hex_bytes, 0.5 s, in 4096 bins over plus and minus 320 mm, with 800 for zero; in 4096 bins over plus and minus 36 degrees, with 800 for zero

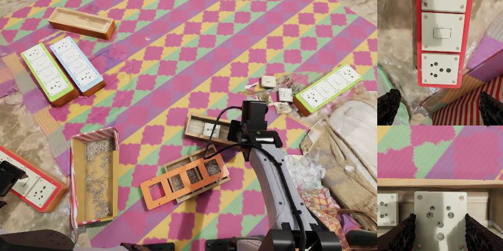R 186 675 243, 10 89 44, 97 0 -23, 51. L -496 603 42, -11 99 7, 46 -1 89, 84. Camera 764, 0 93 36, 100 0 0

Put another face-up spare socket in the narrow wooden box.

7DB80184080080080093A8008008008008008001B8
